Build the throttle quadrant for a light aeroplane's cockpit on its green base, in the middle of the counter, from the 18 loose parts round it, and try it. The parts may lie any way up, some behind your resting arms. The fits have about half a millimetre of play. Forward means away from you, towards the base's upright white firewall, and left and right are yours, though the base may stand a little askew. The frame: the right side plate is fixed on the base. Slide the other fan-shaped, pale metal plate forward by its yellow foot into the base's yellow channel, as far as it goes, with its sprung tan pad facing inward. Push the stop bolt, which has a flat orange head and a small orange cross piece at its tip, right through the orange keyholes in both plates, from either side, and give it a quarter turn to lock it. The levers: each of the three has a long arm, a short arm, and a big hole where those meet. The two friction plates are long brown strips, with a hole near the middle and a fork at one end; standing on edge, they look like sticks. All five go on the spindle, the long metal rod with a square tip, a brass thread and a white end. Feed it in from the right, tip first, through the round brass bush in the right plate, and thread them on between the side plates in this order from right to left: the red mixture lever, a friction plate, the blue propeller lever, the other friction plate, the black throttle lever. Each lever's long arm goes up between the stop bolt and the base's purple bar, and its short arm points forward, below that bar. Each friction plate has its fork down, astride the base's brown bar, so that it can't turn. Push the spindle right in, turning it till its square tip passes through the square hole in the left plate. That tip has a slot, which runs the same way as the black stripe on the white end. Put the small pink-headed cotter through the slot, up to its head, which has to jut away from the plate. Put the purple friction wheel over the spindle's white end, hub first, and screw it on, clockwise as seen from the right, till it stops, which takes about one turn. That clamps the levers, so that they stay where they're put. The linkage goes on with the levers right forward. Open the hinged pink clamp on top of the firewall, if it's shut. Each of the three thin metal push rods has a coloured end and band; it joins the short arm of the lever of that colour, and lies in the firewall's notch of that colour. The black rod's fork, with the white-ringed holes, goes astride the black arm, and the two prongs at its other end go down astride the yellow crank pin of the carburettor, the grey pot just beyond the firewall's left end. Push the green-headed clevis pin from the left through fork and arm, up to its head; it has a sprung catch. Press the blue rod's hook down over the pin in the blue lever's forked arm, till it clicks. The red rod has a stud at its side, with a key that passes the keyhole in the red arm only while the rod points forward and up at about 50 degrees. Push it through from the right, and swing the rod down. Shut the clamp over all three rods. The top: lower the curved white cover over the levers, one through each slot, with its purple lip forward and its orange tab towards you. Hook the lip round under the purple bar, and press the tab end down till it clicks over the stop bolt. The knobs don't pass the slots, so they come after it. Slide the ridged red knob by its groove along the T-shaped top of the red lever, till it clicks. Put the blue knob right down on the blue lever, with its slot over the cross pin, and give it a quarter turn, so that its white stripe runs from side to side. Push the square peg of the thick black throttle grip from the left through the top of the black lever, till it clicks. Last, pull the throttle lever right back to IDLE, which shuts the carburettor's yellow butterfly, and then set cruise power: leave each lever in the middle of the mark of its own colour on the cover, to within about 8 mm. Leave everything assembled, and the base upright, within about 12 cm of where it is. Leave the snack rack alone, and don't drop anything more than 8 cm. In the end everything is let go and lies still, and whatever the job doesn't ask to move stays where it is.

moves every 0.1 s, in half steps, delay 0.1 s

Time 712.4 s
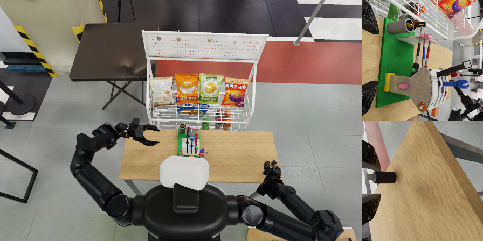C560 R643825366540572557418501557040e628724263 L467802402588547504505500400080e391720335

R514500501502506498500
R508500501
R503496506
R503496504
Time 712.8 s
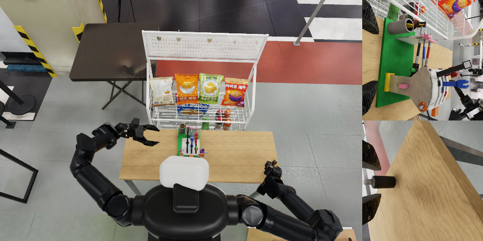C560 R644825366542571556419501559040e628725264 L467802402588547504505500400080e391720335

R503496504
R503496504
R503498504
R503496504
R503496504
R503496504
R500496502
R500496502
R503496504
R503496504
R503496504
R503496504
R503496504
R500496502
hold
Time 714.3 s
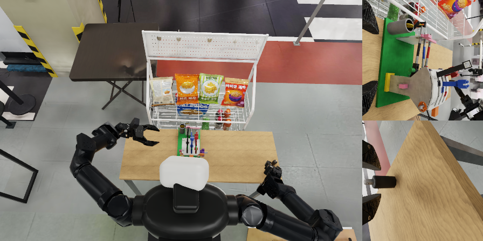C560 R644825366542571556419501559040e628725264 L467802402588547504505500400080e391720335

hold
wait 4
R508510509500504502500
R513518518
R515518517502504500500
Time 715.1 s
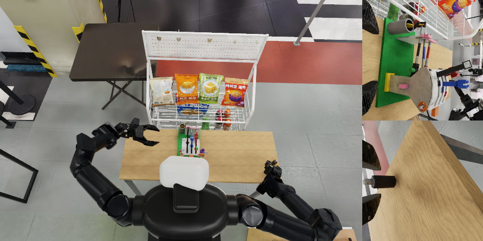C560 R645826368543571556420500561040e628725265 L467802402588547504505500400080e391720335

R510516512
R508514511
R508510513500502500500
R508510511
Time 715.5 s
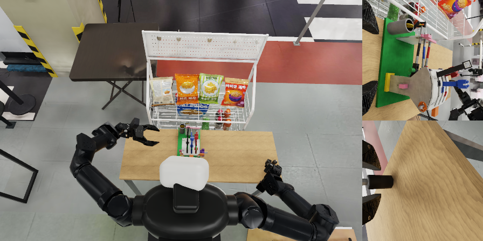C560 R647829370544571555422500562040e629727269 L467802402588547504505500400080e391720335

R507508507
R507506507
R508508509
R505506507
